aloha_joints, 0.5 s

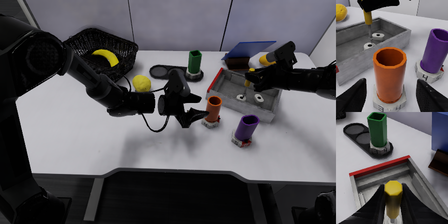R joints -6 102 -42 -75 -44 39, 400 -216 129, 68 58 -45, 65 -76 1, 16. L joints -32 115 -44 50 -55 -16, 294 -58 92, 28 -90 -33, -95 -30 1, 54. Camera -93 16 536, 63 4 -77, 5 -100 -1
[-0.560, 2.008, -0.762, 0.876, -0.963, -0.282, 0.55, -0.100, 1.783, -0.741, -1.300, -0.760, 0.675, 0.16]

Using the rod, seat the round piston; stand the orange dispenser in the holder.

[-0.563, 2.013, -0.779, 0.878, -0.983, -0.289, 0.55, -0.100, 1.783, -0.741, -1.300, -0.760, 0.675, 0.00]
